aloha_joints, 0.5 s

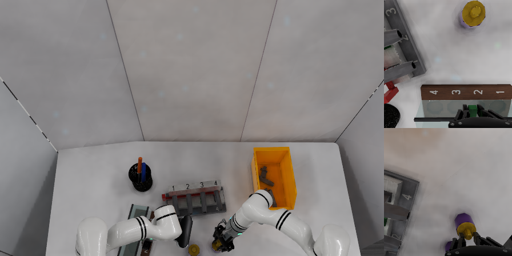R joints 56 102 -131 -60 -101 -72 285, 299 -43 61, -16 30 -94, -89 -45 0, 24. L joints -67 -92 154 77 113 81 212, 324 210 74, 6 29 -96, -97 23 1, 16. Camera 56 58 1359, 48 -2 -88, -3 -100 0
[-1.170, -1.609, 2.682, 1.347, 1.977, 1.413, 3.703, 0.26, 0.980, 1.781, -2.280, -1.055, -1.760, -1.251, 4.975, 0.39]

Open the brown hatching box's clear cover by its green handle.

[-0.930, -1.300, 2.502, 1.408, 1.739, 1.225, 4.109, 0.22, 1.010, 1.687, -2.237, -1.189, -1.717, -1.339, 5.060, 0.41]
